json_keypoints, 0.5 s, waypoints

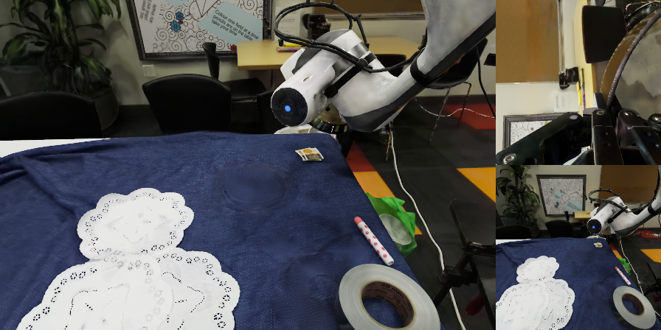R 522 -419 253, -17 -98 -12, 2 12 -99, 7. Camera 502 354 479, 27 -78 -56, -95 -32 -2
{"arm": {"points": [542.1, -302.1, 267.5, 521.5, -421.1, 266.1, 522.1, -417.8, 239.4]}}

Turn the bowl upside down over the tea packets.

{"arm": {"points": [565.1, -302.2, 182.7, 553.3, -419.8, 205.8, 553.1, -422.0, 185.9]}}
